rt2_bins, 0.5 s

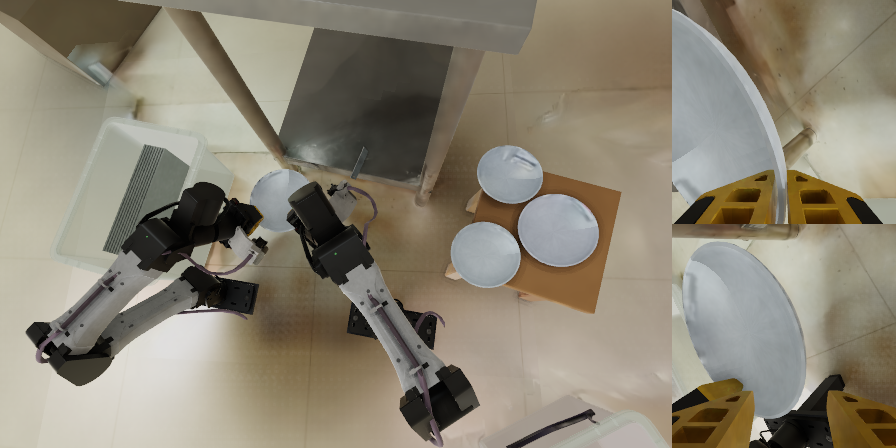R 188 -22 397, 32 52 -79, -42 -68 -61, 36. L 183 103 359, 42 -38 -83, -64 53 -56, 3. Camera 31 -214 1126, 21 17 -96, 17 -98 -14

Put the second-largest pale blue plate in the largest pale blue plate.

0 132 136 115 128 131 129 154 128 128 128 128 128 128 255
